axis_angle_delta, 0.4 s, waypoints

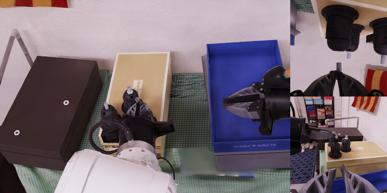R 552 -2 213, 17 93 -34, 98 -18 -1, 15. L 571 191 199, 95 14 -26, -17 98 -8, 7. Camera -2 3 957, 61 18 -78, 11 -98 -14

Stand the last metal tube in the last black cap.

right position: 0.0 0.0 0.0; rotation: 0.96 -0.12 -0.27 0.1; gripper: 1.5
left position: -0.2 -0.4 -1.2; rotation: 0.95 0.01 -0.31 5.9; gripper: 0.0
